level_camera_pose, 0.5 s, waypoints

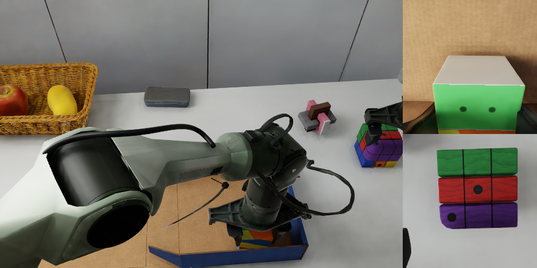R 383 549 482, 0 98 22, 100 1 -2, 99. L 91 604 298, -5 100 -4, 100 5 8, 54. Camera 652, 0 75 66, 100 0 0
R596637370500598522600501498099 L523651325495600496600505508054

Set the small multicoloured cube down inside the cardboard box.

R596637370500598522600501498100 L523654325497600496600503508069
